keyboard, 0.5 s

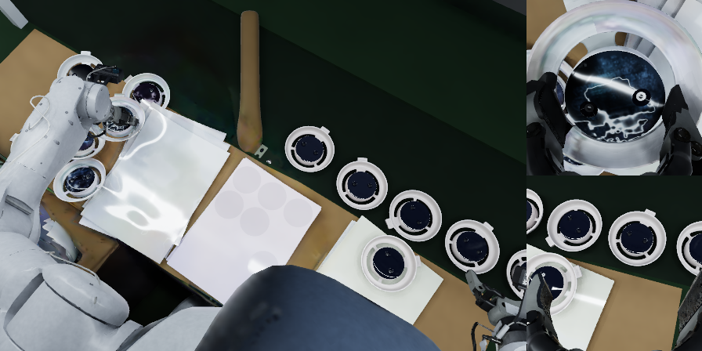R 498 824 33, 24 59 77, 95 1 -31, 121. L -404 949 470, -6 96 28, 98 10 -16, 88. Camera 1064, 0 95 31, 100 0 0

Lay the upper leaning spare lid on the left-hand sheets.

L> d24 r2 s11 i1 l1 x38
